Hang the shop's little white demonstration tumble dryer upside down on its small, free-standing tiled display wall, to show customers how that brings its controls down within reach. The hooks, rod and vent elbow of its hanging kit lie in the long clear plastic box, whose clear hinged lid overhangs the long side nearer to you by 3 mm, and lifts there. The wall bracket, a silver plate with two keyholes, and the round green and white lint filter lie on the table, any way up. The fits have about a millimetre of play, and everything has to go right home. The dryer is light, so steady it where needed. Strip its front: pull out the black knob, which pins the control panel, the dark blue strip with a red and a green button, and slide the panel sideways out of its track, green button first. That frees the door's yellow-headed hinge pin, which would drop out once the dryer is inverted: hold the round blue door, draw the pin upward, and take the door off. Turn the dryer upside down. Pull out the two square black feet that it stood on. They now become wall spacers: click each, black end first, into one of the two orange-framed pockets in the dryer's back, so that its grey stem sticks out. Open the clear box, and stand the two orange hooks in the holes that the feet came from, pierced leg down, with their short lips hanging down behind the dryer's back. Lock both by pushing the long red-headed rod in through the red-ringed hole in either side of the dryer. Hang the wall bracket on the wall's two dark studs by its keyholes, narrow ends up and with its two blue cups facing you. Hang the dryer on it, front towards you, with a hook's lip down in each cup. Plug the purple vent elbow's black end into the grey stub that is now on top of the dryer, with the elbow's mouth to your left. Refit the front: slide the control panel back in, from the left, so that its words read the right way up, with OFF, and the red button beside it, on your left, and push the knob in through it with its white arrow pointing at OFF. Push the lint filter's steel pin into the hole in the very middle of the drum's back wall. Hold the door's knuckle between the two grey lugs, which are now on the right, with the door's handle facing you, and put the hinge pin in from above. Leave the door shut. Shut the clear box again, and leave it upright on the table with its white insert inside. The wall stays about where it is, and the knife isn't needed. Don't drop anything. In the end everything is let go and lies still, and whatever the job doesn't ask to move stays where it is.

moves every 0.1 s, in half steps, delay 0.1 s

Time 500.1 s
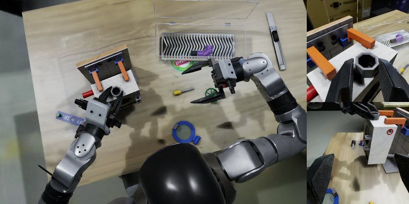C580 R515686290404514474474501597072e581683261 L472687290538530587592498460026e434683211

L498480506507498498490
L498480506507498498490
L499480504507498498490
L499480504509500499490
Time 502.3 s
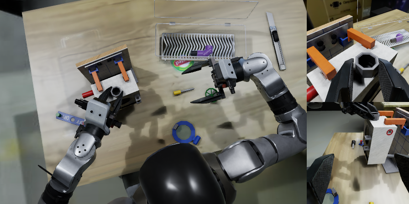C580 R515686290404514474474501597072e581683261 L472687290538531587592498460026e434683211

L500480504508500496490
L500480504508500496490
L499480504508498496490
L500478504510500497490
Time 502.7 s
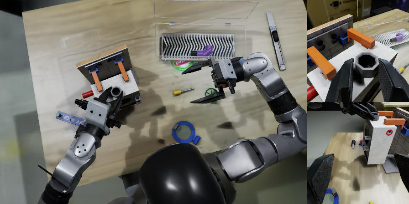C580 R515686290404514474474501597072e581683261 L472687290538531587592498460026e434683211

L500478504510500497490
L500474504510500497490
L500474506509500499490
L500476506509500499490
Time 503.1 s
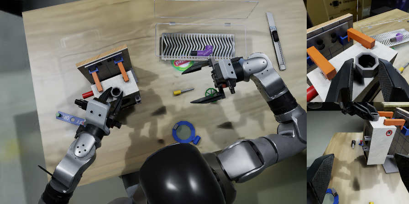C580 R515686290404514474474501597072e581683261 L472688290538531587592497460026e434683211

L500476506509500499490
L499482504507500498490
L499484504505500498490
L499484504507500498490
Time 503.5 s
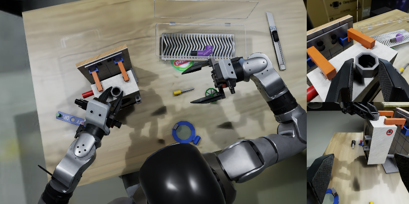C580 R515686290404514474474501597072e581683261 L472687290539531587592498460026e434683211

L499484504507498498490
L499482504507498498490
L498480506507498498490
L500480504507500498490
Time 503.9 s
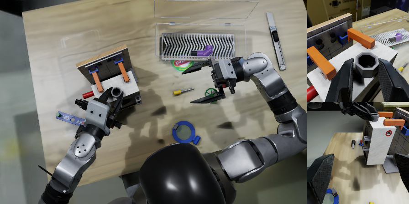C580 R515686290404514474474501597072e581683261 L472688290539531587592497460026e434683211

L500480504507500498490
L500480504509500499490
L500480504509500499490
L500478504507500498490
L500478506509500499490
L500478506507500498490
L500480504507500498490
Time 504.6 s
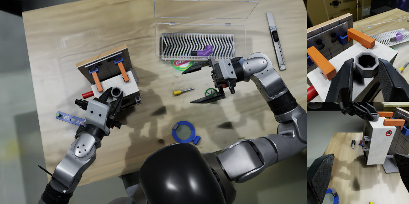C580 R515686290404514474474501597072e581683261 L472688290538531587592498460026e434683211

L499480504507500498490
L498480506507500498490
L498476506510498497490
L500474506510498497490
L500474506510498497490
L500472506510500497490
